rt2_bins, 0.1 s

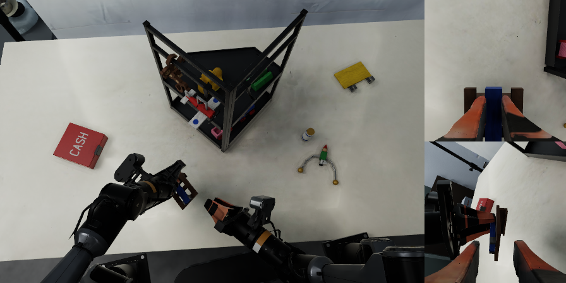R 158 52 137, 67 68 -30, 12 -49 -86, 37. L 224 155 105, 31 -30 -90, 57 -70 43, 15. Camera 73 59 874, 31 -2 -95, -8 -100 -1

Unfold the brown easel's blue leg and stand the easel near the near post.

0 128 128 128 128 128 128 159 128 128 128 128 128 128 233
